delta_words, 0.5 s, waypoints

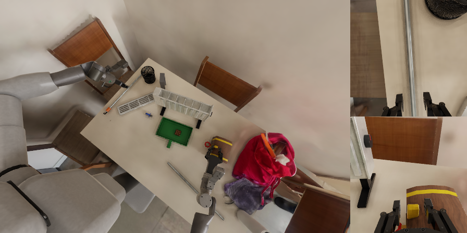R 226 752 22, 36 17 92, 93 -4 -36, 35. L -340 809 445, 19 95 25, 80 0 -59, 30. Camera 871, 0 96 27, 100 0 0

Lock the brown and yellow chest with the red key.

R left 10 up 7 near 8 tipnear 6 ccw 2 tipright 12 close 1 L close 1
